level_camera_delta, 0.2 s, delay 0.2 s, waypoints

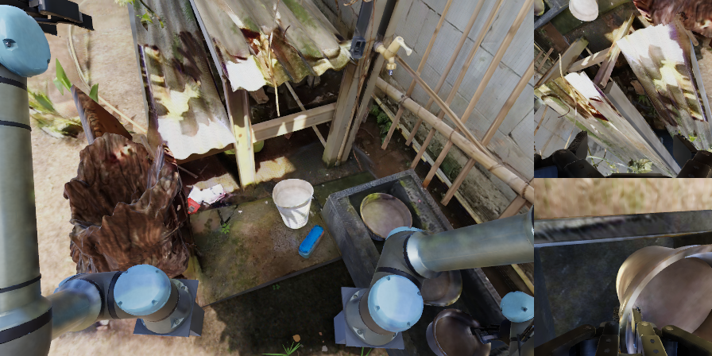R 653 1060 122, -20 96 18, -95 -15 -27, 13. L -373 314 557, 32 68 66, -95 24 21, 88. Camera 1269, -1 83 55, 100 1 0

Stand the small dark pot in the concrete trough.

R497528504500500500487 L500500500500500500500
